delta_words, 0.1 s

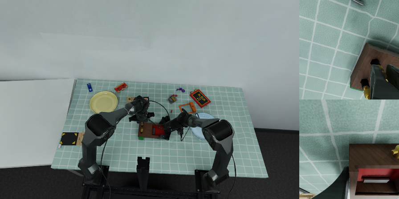R 94 1005 398, -50 87 4, -8 0 -100, 86. L -21 954 433, -1 100 0, 97 1 24, 13. Camera 1025, 2 85 53, 100 -3 0

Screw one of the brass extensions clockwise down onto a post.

R right 0 tipaway 0 close 6 L right 4 up 3 near 1 cw 32 close 2
